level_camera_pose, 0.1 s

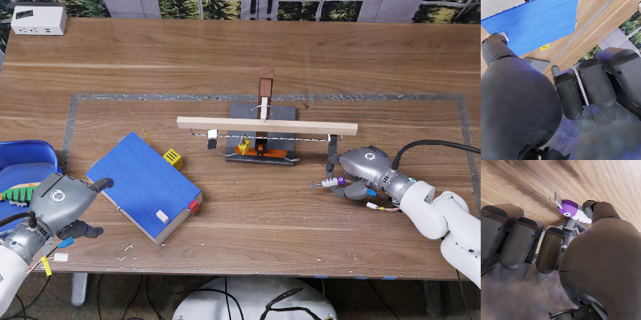R 213 1123 437, -26 97 1, 11 4 -99, 15, tips -68 -149 223, -67 -173 225, -35 -148 128, -15 -150 123, 1 -156 118. L -280 974 324, 4 97 26, 14 -26 96, 78, tips -67 126 221, -69 218 221, -27 155 120, -5 155 118, 13 161 109. Camera 1195, 0 92 40, 100 0 0
R553781359474597501511504401015t500500500i500500500m500500500r500500500l500500500 L430744331504597526514474596078t500500500i500500500m500500500r500500500l500500500

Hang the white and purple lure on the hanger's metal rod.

R550777358460591506505508400000 L430744331504597526514474596080i500499500
